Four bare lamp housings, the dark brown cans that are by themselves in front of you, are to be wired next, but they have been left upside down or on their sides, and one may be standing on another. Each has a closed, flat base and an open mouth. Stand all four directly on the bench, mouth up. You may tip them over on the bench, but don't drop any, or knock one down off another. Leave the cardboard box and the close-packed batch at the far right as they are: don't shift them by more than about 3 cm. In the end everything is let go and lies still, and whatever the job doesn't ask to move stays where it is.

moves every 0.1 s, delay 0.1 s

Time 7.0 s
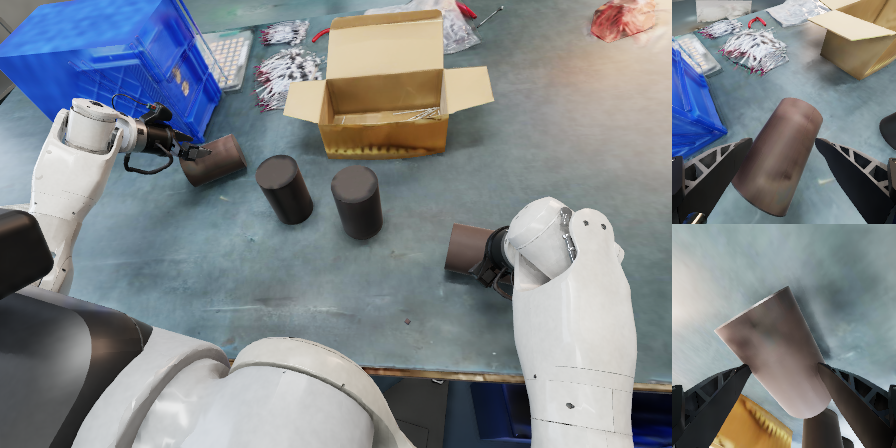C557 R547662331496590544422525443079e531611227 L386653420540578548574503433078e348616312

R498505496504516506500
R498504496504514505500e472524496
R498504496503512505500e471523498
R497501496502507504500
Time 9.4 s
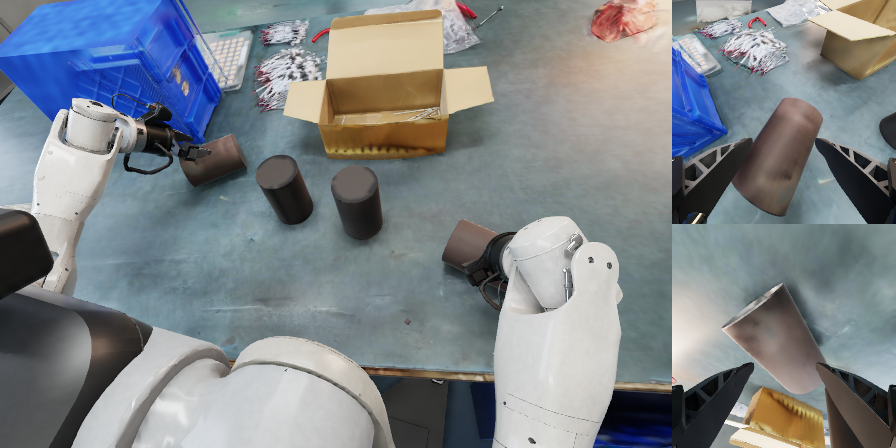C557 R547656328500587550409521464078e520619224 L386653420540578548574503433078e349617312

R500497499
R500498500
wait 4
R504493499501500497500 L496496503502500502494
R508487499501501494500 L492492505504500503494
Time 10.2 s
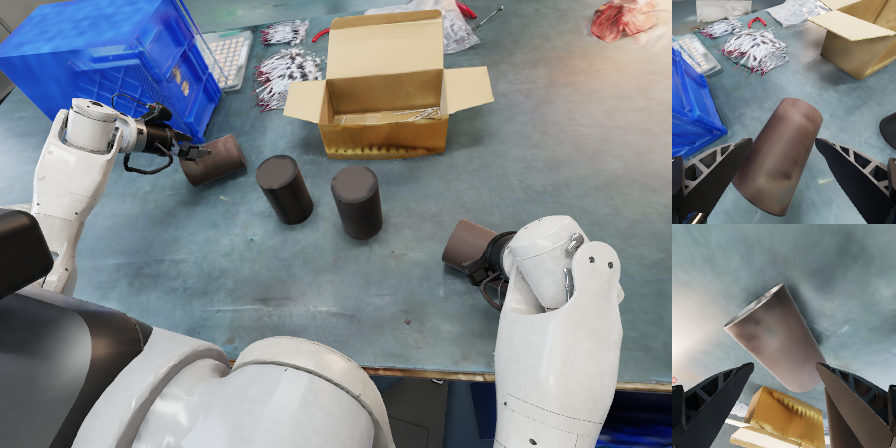C557 R547654328501586551409522464078e521618223 L386653420540578549574504433076e348617312

R523475498501502485490 L475487512510502509487
R534466498502502477490 L462484519516503514489
R542460497504500469488 L452484522522506518485
R546459495504499464492 L449486521525509520490
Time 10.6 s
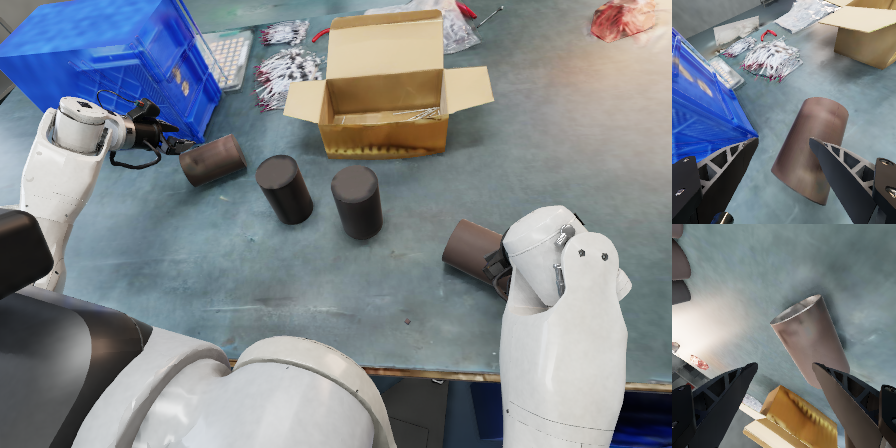C557 R560641327529580553420551467066e523615219 L372646427530570564566533433058e343615308

R542460493504496463490 L453491514525510519485
R537462493504492463493 L462494508525512517489
R530469493504488464490 L474501498523514514486
R524475493504486466493 L482505492521515512491
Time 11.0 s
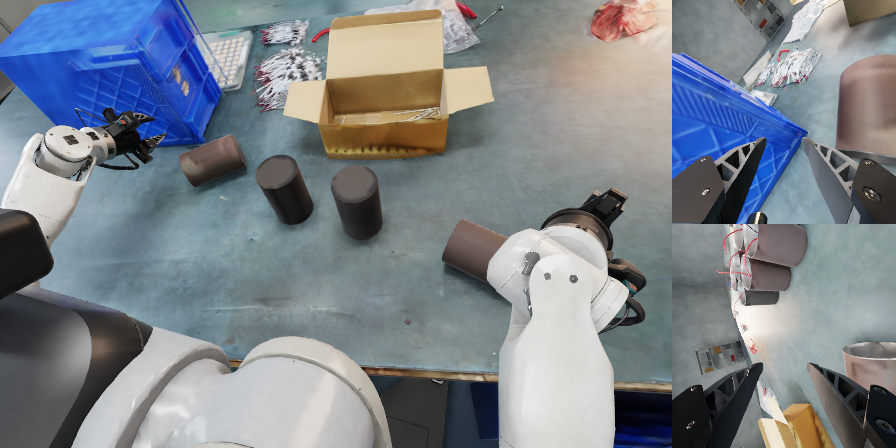C557 R577624326560549564466587466053e518611211 L357642432529548583541572444040e336615299

R515487492504483472490e472496474 L493513483519517509494
R509497491504480476493e476494477 L498517478517518506500
R502509489504478481490 L505523471514519503500
R497518488503477486493 L509526466512519501500
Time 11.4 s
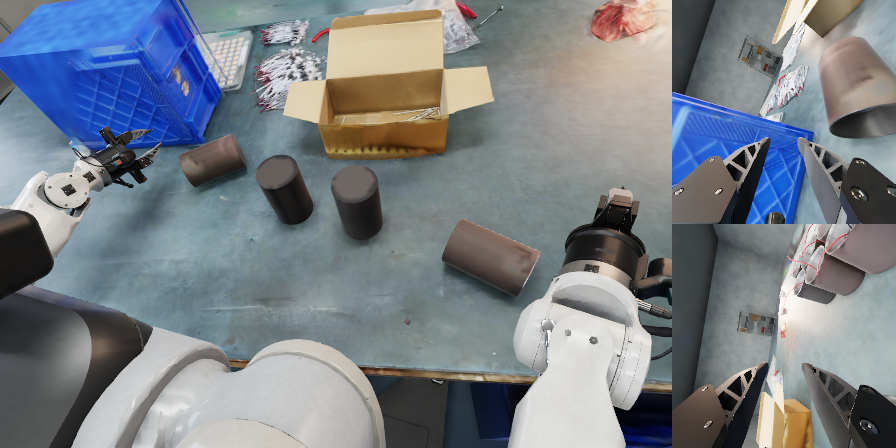C557 R579619325549520585512595471041e511608202 L358647423549528582519589458034e333615292

R493527486503477492493 L510527468509517499500
R490532486503477495500 L509524473506514498500
R487540484502477501500 L505513485503507499500
R485545483502477506500 L501506494501502499500
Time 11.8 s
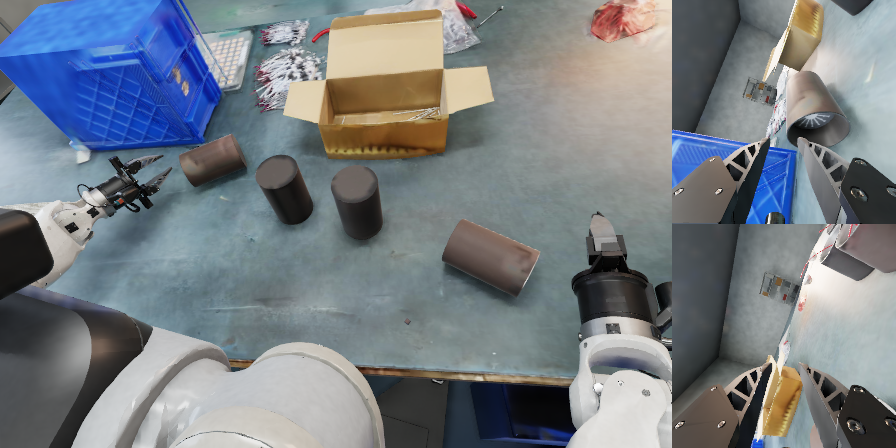C557 R573629320516510598528595486034e513604200 L362656412565520573512593464034e334616291

R487548480503480510500 L501501498
R487550480503482513500
R489549482502485515500 Le494493502
R492546484501488517500 Le493492503
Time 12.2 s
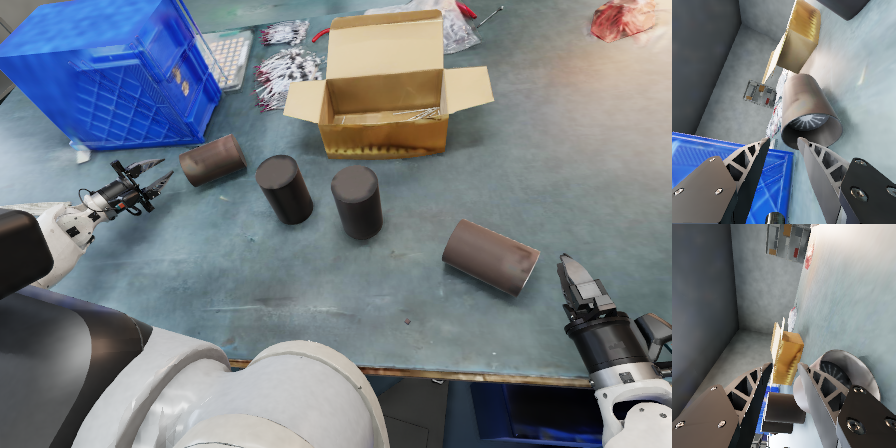C557 R566647313486504599514599498034e522605208 L363657411566518573513593465034e334616291

R496534488500492513500
R499524493500496508500
R499511497500498504500 L498498501
R500505499e504498504 L498498501
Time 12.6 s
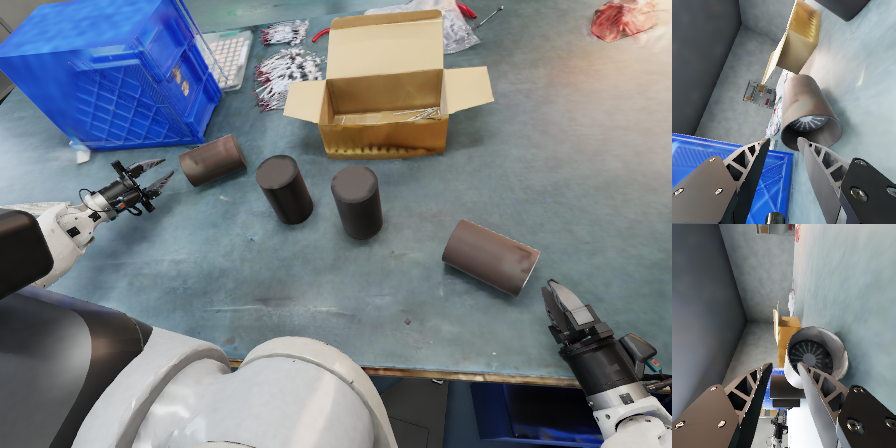C557 R564658309478500597500600500034e527608216 L362657411566519573513593465034e333614292

hold
R499502499
R499502499
hold
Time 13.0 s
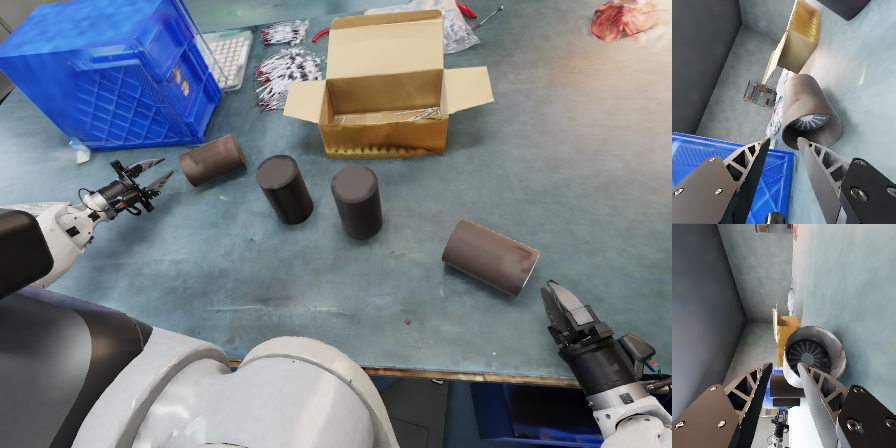C557 R564657309477500597500600500034e528608217 L362657411566519573513593465034e333615293

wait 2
R498502506 L504502506
R497503513 L508503511
R494502523 L515506518
R492501531 L519508523
R491499531 L520507523
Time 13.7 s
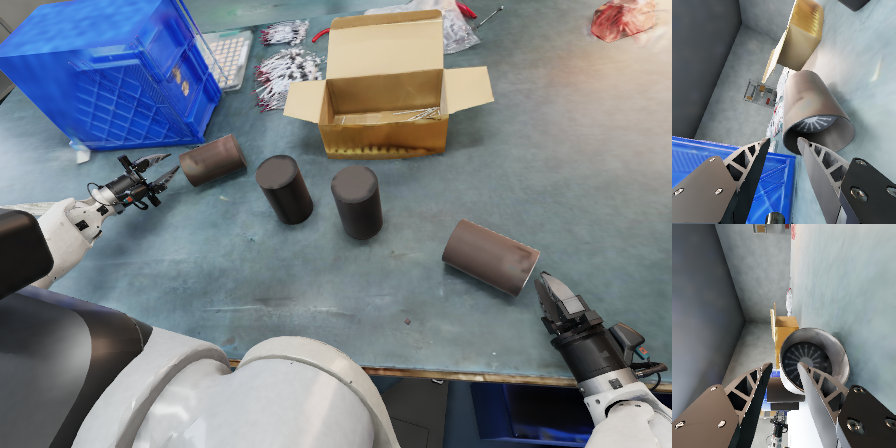C557 R563659318478501597500600499034e528610219 L368658418566518573513593465034e337616298

R492498528e504502510 L517507520
R495499519e506498507 L512505514e508497516
R495500512 L508503508e502496511
R498500506500500500466 L502503503499500501466
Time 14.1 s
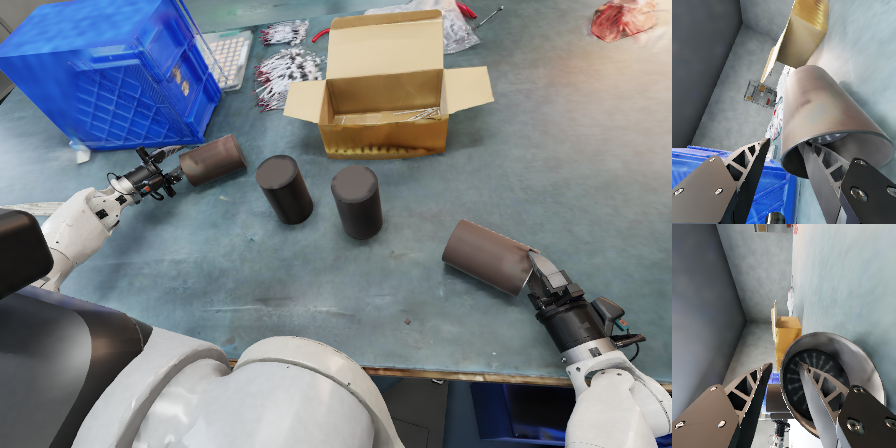C557 R561659326477501597500600499034e529611223 L373660424566518573513593465034e342617305

R499499503501500500466 L501501501500500500466
R499500500500500500481 L501501500500500500481
R499501500500500500493e503496499 L501502500499501501495
R499502499500500500494 L502502500499501500495
